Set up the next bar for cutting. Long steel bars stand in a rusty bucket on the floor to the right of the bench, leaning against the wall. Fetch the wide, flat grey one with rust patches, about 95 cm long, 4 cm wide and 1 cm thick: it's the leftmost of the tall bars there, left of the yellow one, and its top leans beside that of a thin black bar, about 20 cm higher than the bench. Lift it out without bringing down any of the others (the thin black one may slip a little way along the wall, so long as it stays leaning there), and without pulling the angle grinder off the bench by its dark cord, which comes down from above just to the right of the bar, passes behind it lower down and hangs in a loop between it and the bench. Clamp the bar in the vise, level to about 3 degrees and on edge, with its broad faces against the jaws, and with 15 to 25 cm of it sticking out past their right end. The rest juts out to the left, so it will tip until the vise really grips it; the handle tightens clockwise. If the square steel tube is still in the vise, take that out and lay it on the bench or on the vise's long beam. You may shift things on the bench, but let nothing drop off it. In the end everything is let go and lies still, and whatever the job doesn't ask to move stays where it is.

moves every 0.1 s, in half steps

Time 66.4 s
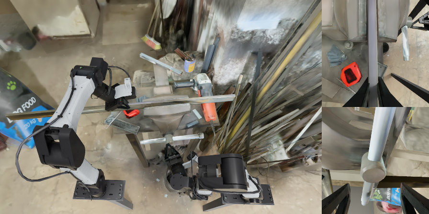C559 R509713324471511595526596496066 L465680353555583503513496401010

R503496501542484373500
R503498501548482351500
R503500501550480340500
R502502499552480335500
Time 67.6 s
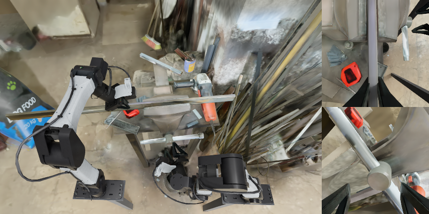C559 R505714322468512594544414526066 L465680353555583503513496401010

R519498520534490376500
R532498537517500420500
R535498540506506457500
R534502536498506473500
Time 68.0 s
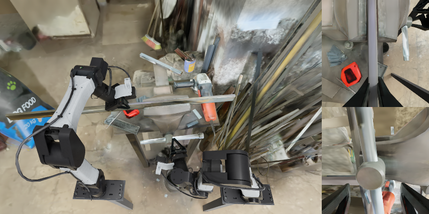C559 R509714328475514596507402516066 L465680353555583503513496401010

R527508526494504481500
R525508524494502485500
R522510522494502490500
R517512517494500491500
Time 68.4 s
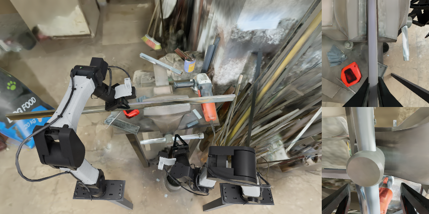C559 R513714332480516597502402517066 L465680353555583503513496401010

R514510514495498493500
R513508512494498496500
R513506512494500496500
R512504513494500496500
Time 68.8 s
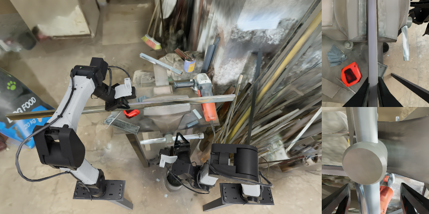C559 R515714334482518597500402518066 L465680353555583503513496401010

R510506509
R507508506495498498460
R503508503496496500460
R501506502496496501460
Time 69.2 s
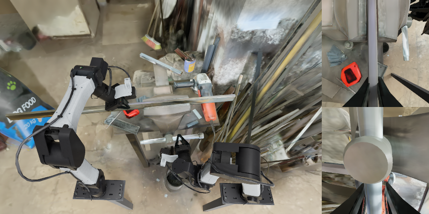C559 R516715335483520596497402520025 L465680353555583503513496401010

R501500502500498504473
R501496502500500506478
R501496502500500506478
R501496502500500504478
R501496502493508548490
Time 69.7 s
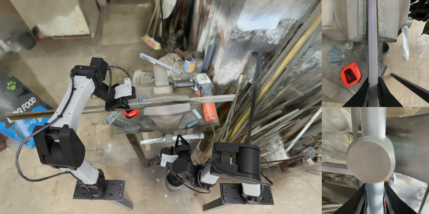C559 R516716335483521596497402520023 L465680353555583503513496401010

R501496502486516590490
R499496503486516588490
R494492502489514575490
R489484500495510558490
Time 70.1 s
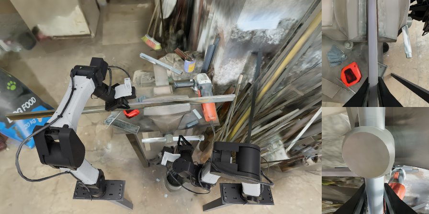C559 R518718335483523596515405526023 L465680353555583503513496401010

R489480500499508550490
R489478500499508546490
R487478501501508545490
R487476501502508542490
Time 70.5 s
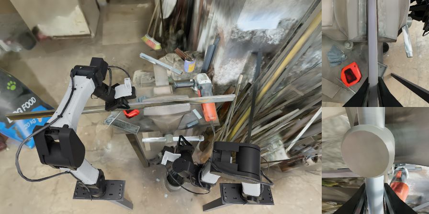C559 R518718335483524596519406527023 L465680353555583503513496401010

R490476502501508540490
R490476502502508538490
R491474504503508535490
R491474504503508535490
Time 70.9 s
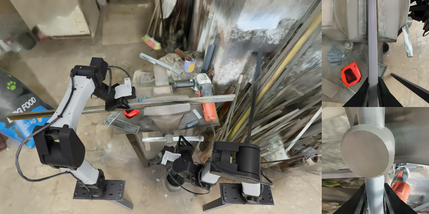C559 R518718335483524595520406527023 L465680353555583503513496401010

R490474502503508535490
R490474502503508535490
R484500502500510549490
R477524503498514565490
R475526502496518577490
R475524503495518573490
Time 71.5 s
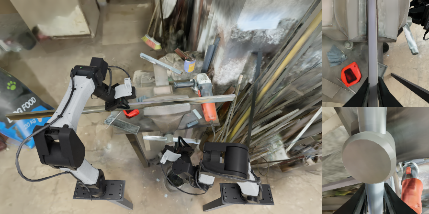C559 R516720335481521596544414527023 L465680353555583503513496401010

R477520503492516566490
R475518502492516566490
R475516502490516566490
R472516500490516566490
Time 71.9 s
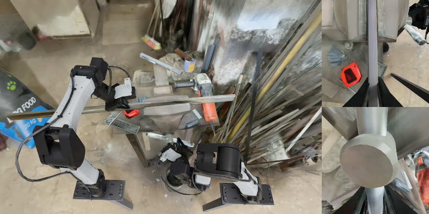C559 R514723335482520596567431527023 L465680353555583503513496401010

R470514501490516566490
R468512500491516568490
R468508500491516568490
R466506501491516568490
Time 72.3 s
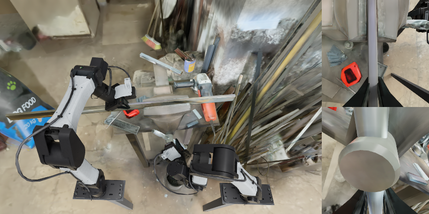C559 R511724335482520596584453526023 L465680353555583503513496401010

R465504499491516568490
R463502500490518571490
R463498500490518573490
R462496498490518573490
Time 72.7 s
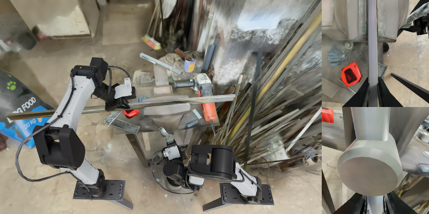C559 R508725335482521596595478522023 L465680353555583503513496401010

R461492499492518572490
R461490499493518574490
R461486499493518574490
R461482499492518577490
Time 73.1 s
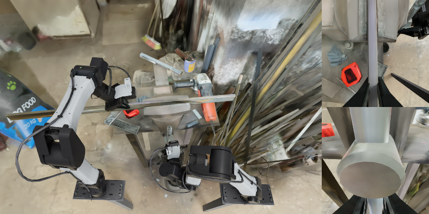C559 R506725335483521596599505516023 L465680353555583504513496401010

R461480499492516577490
R462476498492516577490
R462472498492514577490
R463470500490512577490
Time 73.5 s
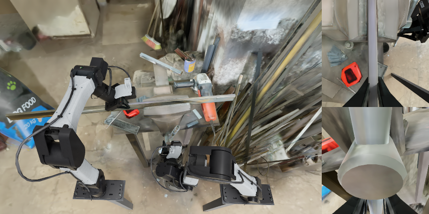C559 R503725335483521596594533510023 L465680353555583504513496401010

R465466499490512577490
R467464498488510578490
R470460499488510578490
R471458499486508579490
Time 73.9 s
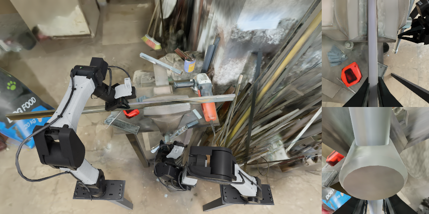C559 R501723335481520596582558504023 L465680353555583504513496401010

R474456500486508579490
R474454500486508579490
R476454499484508578490
R477454501484508578490
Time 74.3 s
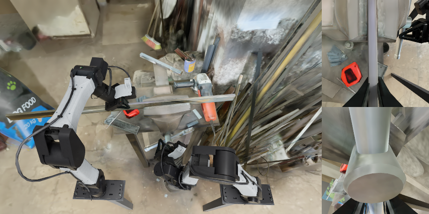C559 R500720335479520596562579497023 L465680354555583504513496401010

R478452500484506578490
R480452499486504577490
R482450499487502576490
R482448499488500578490
